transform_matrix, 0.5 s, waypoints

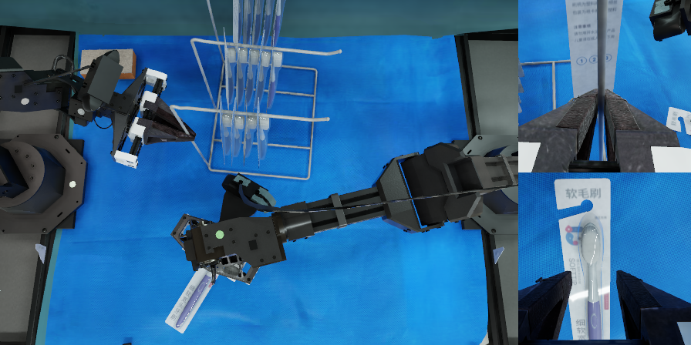R -135 88 47, 0 -2 -100, -51 -86 2, 32. L 44 135 179, -25 -93 -26, -97 26 2, 2. Camera -162 28 768, 24 -1 -97, 0 -100 1
right matrix: 0.857 -0.515 0.000 -0.135 -0.515 -0.857 -0.023 0.088 0.012 0.020 -1.000 0.047; gripper: 0.032
left matrix: -0.046 -0.966 -0.255 0.044 -0.255 0.258 -0.932 0.135 0.966 0.022 -0.258 0.179; gripper: 0.002

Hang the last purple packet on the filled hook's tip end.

right matrix: 0.852 -0.523 -0.001 -0.142 -0.523 -0.852 0.015 0.094 -0.008 -0.012 -1.000 0.030; gripper: 0.033
left matrix: -0.045 -0.966 -0.255 0.044 -0.255 0.258 -0.932 0.135 0.966 0.023 -0.258 0.179; gripper: 0.000
